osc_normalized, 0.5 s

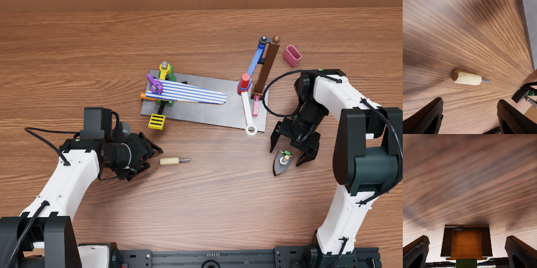R 269 -205 21, -44 25 -86, -49 -87 0, 74. L 257 150 65, 17 -58 -80, 52 -64 57, 51. Camera 27 32 912, 33 -1 -95, -2 -100 0

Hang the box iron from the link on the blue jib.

[-0.002, 0.000, -0.003, -0.001, 0.004, -0.001, -0.60, -0.001, 0.013, 0.004, 0.013, -0.352, -0.395, -0.11]
